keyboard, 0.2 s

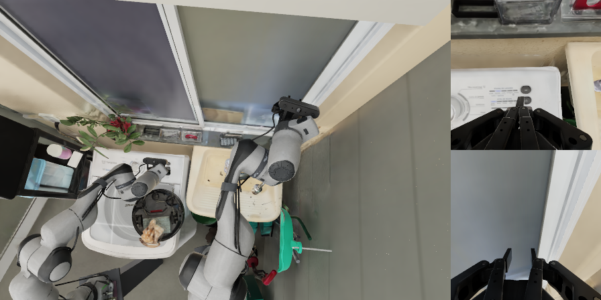R 247 814 376, 29 50 81, 94 0 -33, 37. L -365 1394 228, 6 90 44, 99 -1 -12, 0. Camera 1496, 0 97 23, 100 0 0

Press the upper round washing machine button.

R> a10 r2 s17 z40 L> d2 f10 w5
